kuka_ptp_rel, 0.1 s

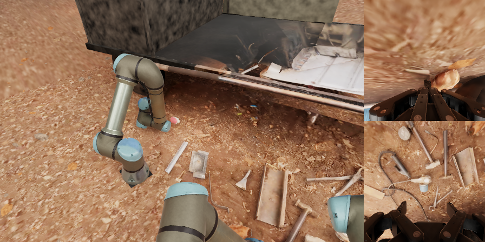R joints 44 -127 110 -96 -71 -40, 376 -470 423, 49 -2 -87, 3 100 -1, 88. L joints 117 -47 133 -231 -84 6, 454 814 21, 68 47 -56, -48 86 14, 0. Camera -256 -338 1103, 45 57 -69, 79 -62 0

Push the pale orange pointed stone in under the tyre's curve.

L: PTP_REL {A1 0.30, A2 0.02, A3 -0.19, A4 0.13, A5 -0.24, A6 0.17}
